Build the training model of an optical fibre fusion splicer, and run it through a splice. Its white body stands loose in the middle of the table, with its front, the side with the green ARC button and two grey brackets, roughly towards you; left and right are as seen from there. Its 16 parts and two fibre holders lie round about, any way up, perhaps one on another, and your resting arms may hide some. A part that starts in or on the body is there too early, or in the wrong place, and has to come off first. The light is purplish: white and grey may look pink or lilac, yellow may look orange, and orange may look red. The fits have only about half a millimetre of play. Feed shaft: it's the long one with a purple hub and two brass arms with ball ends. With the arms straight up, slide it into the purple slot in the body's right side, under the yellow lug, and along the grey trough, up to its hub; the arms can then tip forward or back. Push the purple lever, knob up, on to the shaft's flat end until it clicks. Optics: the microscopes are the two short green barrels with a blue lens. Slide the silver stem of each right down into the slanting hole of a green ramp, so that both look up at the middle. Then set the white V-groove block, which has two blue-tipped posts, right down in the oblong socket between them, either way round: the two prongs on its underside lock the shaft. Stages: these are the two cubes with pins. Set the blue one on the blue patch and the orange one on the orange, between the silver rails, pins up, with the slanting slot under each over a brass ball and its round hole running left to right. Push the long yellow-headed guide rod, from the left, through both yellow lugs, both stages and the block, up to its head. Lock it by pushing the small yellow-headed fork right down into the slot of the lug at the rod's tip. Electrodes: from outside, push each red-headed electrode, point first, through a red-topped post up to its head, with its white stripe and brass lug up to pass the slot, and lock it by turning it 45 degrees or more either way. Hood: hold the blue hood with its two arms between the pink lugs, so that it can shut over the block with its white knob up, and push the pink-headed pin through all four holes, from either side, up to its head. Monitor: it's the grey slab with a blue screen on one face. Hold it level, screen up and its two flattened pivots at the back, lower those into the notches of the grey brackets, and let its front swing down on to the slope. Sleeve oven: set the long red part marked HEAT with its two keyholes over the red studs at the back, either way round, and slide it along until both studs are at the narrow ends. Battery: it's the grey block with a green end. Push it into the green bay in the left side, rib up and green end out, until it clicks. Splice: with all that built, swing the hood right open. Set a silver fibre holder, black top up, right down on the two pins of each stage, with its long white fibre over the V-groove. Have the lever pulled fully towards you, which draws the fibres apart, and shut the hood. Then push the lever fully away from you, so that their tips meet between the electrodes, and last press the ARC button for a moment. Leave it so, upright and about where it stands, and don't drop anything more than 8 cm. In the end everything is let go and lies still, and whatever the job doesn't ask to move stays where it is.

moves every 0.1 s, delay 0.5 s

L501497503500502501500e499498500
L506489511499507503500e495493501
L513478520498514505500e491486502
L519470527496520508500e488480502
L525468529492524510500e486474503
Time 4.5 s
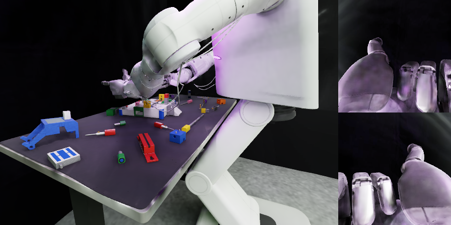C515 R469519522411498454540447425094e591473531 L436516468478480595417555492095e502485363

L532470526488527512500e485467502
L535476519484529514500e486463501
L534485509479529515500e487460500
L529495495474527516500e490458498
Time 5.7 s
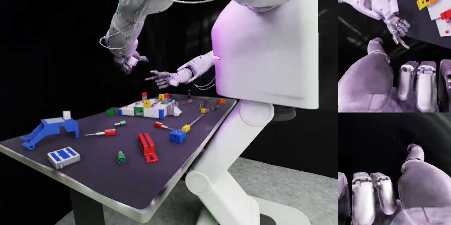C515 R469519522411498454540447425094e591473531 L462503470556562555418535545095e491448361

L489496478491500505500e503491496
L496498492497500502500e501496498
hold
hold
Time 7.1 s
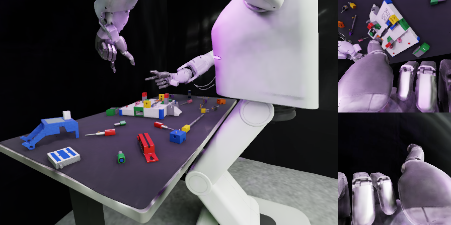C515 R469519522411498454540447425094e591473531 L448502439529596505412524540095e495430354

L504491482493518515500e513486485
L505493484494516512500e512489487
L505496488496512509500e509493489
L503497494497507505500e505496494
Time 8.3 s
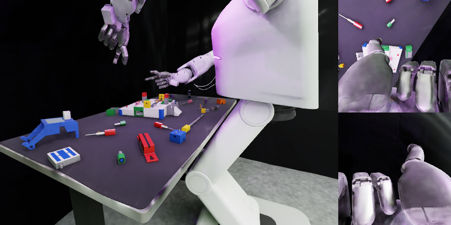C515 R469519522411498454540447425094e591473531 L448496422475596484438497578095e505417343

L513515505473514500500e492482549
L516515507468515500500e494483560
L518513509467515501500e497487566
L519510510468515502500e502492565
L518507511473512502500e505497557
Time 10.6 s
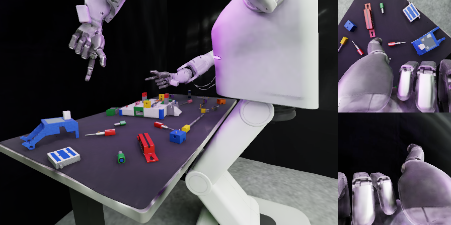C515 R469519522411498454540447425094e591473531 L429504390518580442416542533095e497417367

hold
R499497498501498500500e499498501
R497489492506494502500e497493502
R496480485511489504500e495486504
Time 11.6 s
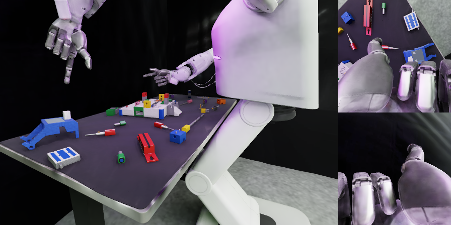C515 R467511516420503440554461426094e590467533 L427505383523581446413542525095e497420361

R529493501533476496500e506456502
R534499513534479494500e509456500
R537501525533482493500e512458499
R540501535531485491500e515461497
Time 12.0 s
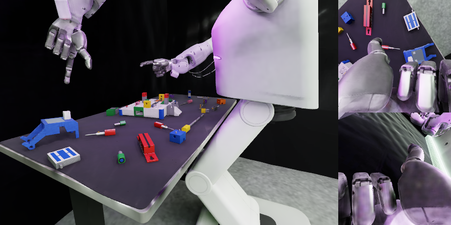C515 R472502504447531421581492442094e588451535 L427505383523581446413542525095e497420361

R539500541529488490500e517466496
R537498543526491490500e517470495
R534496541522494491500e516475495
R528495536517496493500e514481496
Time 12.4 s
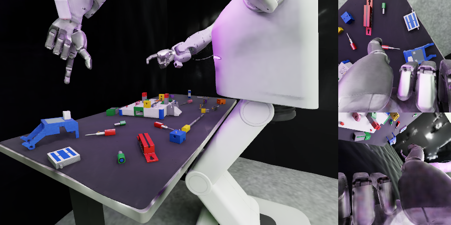C515 R487502508477572435596506473094e592434536 L427505383523581446413542525095e497420361

R521495527513498494500e511487497
R512496515507499497500e507492498
R504498506e503497499
hold
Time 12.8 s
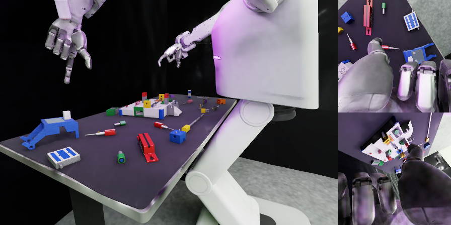C515 R504503526497594466599499488094e598421534 L427505383523581446413542525095e497420361

hold
hold
hold
R500501496503497497500e496497498
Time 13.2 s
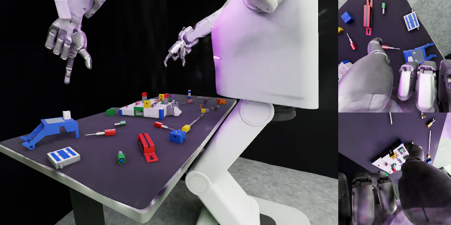C515 R510502533503597478599495490094e601416533 L427505383523581446413542525095e497420361

R500503485512491490500e483490491
R500503475523483483500e470481482
R498499472533478480500e460476472
R495493475540476481500e455476464
R491486479543476485500e457479459
R486481481541478490500e462483458
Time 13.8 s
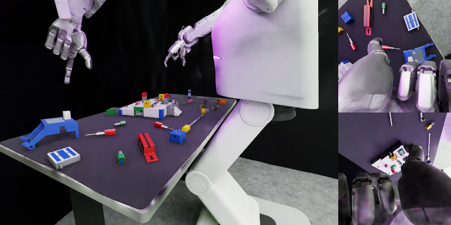C515 R510502531511598486599488495094e597414530 L427505383523581446413542525095e497420361

R485481484533483495500e471489465
R490486488521489498500e483494477
R496495495507496499500e494498491
hold
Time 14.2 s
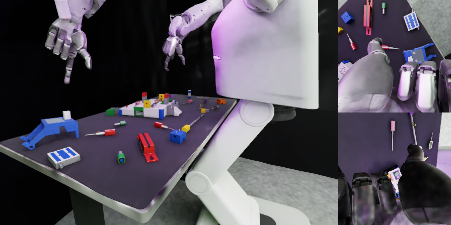C515 R509500521531582549590458513094e582406518 L427505383523581446413542525095e497420361

hold
hold
hold
R502497511497506502500e506500506
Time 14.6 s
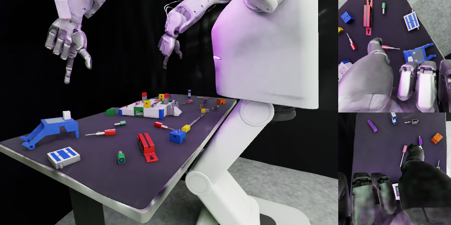C515 R504494517523560577586450513094e573402508 L427505383523581446413542525095e497420361

R508489538488519506500e522499520
R515482564478532512500e539501533
R521480573472537516500e549505537
R522482567474533517500e547509533
R516488545483522513500e533508521
R507496517494508506500e513503508
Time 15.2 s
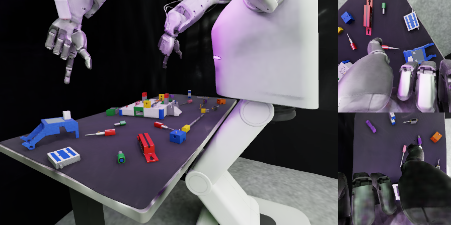C515 R506492524531567568589454505094e578402512 L427505383523581446413542525095e497420361

R501499502
hold
hold
hold
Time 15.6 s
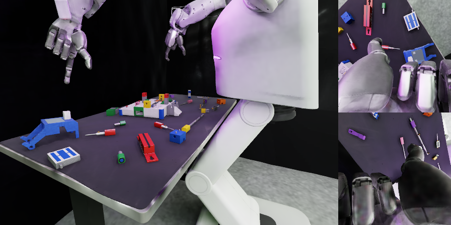C515 R514486550534591523593471476094e592404523 L427505383523581446413542525095e497420361

R495500496500499500500e496500499
R481499481502495500500e486500495
R464500459504491500500e474501490
R452503437504487500500e463504485
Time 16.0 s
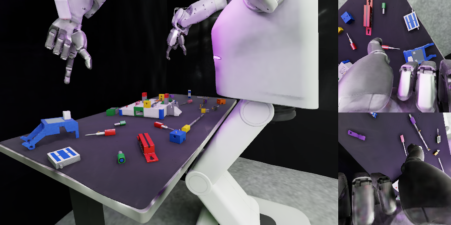C515 R514485550533592522593472475094e593404524 L427505383523581446413542525095e497420361

R448507416503483501500e456508480
R450512398501481501500e453512475
R458515386499481501500e452516472
R470516381497481501500e456520471
R484515386495483500500e462521471
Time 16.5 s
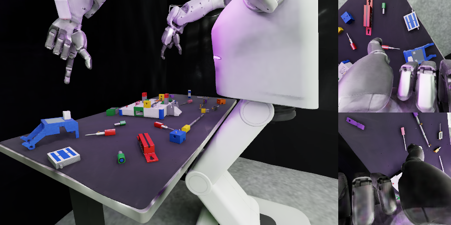C515 R500485533529591530595474486094e584406519 L427505383523581446413542525095e497420361

R495511401494486500500e470519474
R501507422495489500500e479516480
R502504455497493500500e488510487
R501502483e496504495
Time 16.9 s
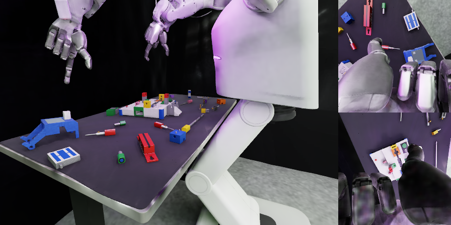C515 R482490486517592536596476514094e566411509 L427505383523581446413542525095e497420361

R500500497
hold
hold
hold
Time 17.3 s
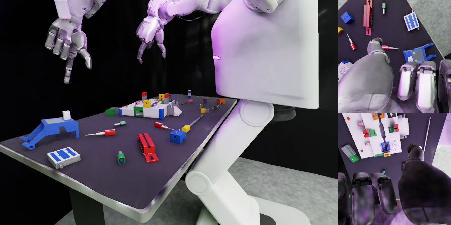C515 R481493452512594532592478531094e556417501 L427505383523581446413542525095e497420361

R499502505e501500502
R498506516500502501500e504500507
R497512530499504502500e508500513
R497518545498505502500e512500519
R500523559497507502500e516500524
R506528569496508503500e521500528
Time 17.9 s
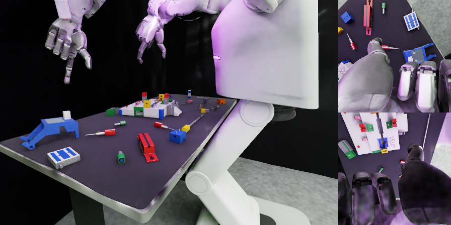C515 R481494452511594532592478532094e556418501 L427505383523581446413542525095e497420361

R515531576495509503500e526501531
R525535582494510503500e530503533
R536538582493511503500e534504533
R547540579491512503500e537506532
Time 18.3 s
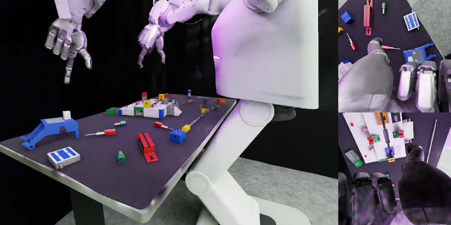C515 R480501471511595528595482525094e561418508 L427505383523581446413542525095e497420361

R558541573490513503500e540508530
R567541563490513503500e542509527
R572540550489513504500e543511523
R574537537488514504500e543512519
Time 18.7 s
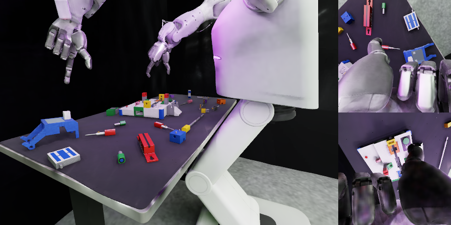C515 R490517505510598518598488512094e573420521 L427505383523581446413542525095e497420361

R574534526489514504500e541512515
R571529515489513505500e539512512
R564524506490512505500e536512509
R554520499491510504500e530511506
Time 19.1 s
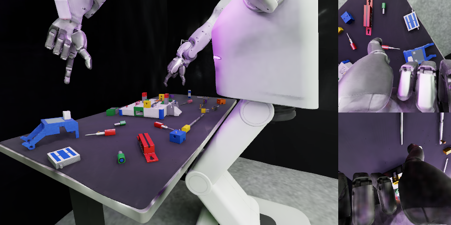C515 R517535533506600501600494495094e590423532 L427505383523581446413542525095e497420361

R543515496493509503500e524509504
R531510495495507503500e518507502
R517505497497504502500e510504501
R507502499e504501500
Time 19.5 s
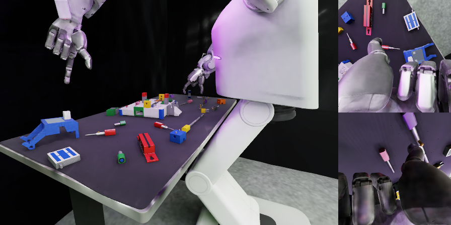C515 R548547540499599485597498476094e606428538 L427505383523581446413542525095e497420361

hold
hold
hold
hold
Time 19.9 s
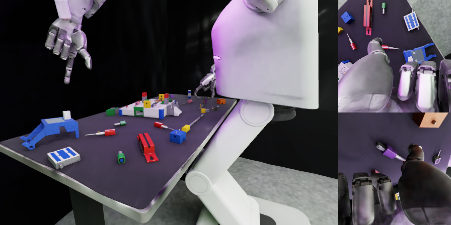C515 R561552539493597477594499467094e614431539 L427505383523581446413542525095e497420361

R500500500500500500460
R500500500500500500460
R500500500500500500467
R500500500500500500482
R500500500500500500493
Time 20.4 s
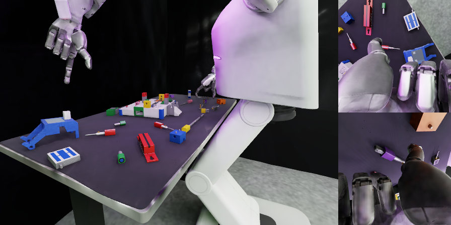C515 R562552539493597477594499467094e615431540 L427505383523581446413542525095e497420361

hold
hold
hold
hold
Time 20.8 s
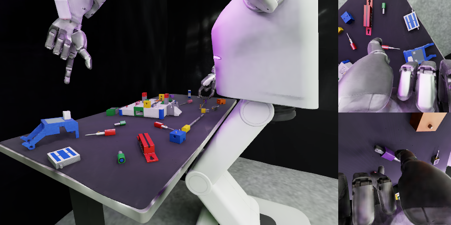C515 R562552539493597477594499467033e615431540 L427505383523581446413542525095e497420361

R500503499
R499506499
R500506500
R501506500
R500505499
R500505499e507506501
